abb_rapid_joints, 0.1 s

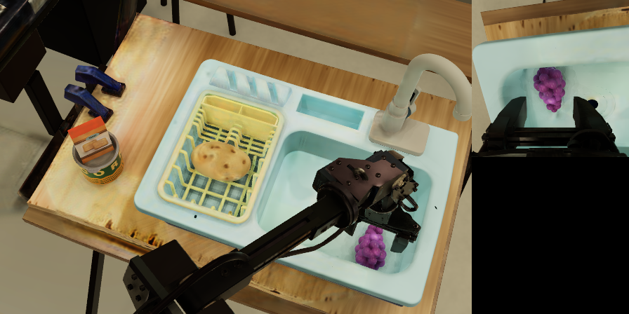R joints -29 21 -10 -5 72 -25, 343 -208 66, 1 -14 -99, 6 99 -14, 51. Camera 20 -152 798, 43 18 -89, 38 -92 0
MoveAbsJ [-29.0,20.8,-9.9,-4.9,72.1,-24.8], vmax, fine, tool0;
g_MoveTo 50.6;

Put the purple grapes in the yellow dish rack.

MoveAbsJ [-29.4,21.4,-10.8,-4.9,73.4,-24.8], vmax, fine, tool0;
g_MoveTo 51.2;
